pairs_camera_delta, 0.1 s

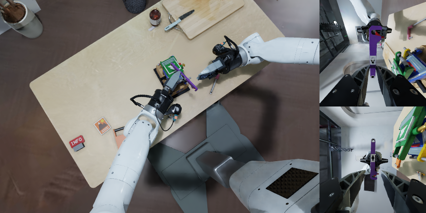R 154 -109 699, -88 44 -17, -8 21 97, 37. L 66 -120 694, 52 -83 20, -5 20 98, 14. Camera 903, 0 -17 -99

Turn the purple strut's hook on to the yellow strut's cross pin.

R: position x=-14 y=+8 z=-3 rotation rx=+0.1 ry=-0.1 rz=-0.1 grip=-1 | L: position x=+0 y=+0 z=+0 grip=-14
